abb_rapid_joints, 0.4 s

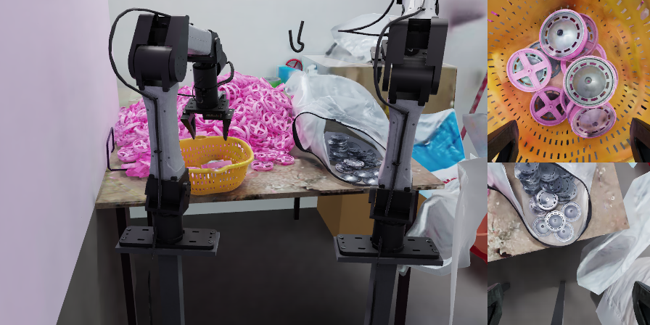R joints -14 78 99 -85 -6 -12, 274 -280 306, 44 -1 -90, -1 -100 1, 98. L joints -11 85 72 -64 -1 -6, 298 178 147, 20 -2 -98, -8 -100 0, 81. Camera -869 18 554, 92 6 -38, 6 -100 1
T_ROB_R: MoveAbsJ [-13.9,78.1,99.0,-85.1,-5.7,-11.9], vmax, fine, tool0;
T_ROB_R: g_MoveTo 97.9;
T_ROB_L: MoveAbsJ [-10.5,85.5,71.5,-64.0,-1.0,-5.6], vmax, fine, tool0;
T_ROB_L: g_MoveTo 81.5;

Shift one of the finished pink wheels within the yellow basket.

T_ROB_R: g_MoveTo 98.1;
T_ROB_L: MoveAbsJ [-6.7,95.6,75.8,-66.0,9.6,-10.8], vmax, fine, tool0;
T_ROB_L: g_MoveTo 90.3;
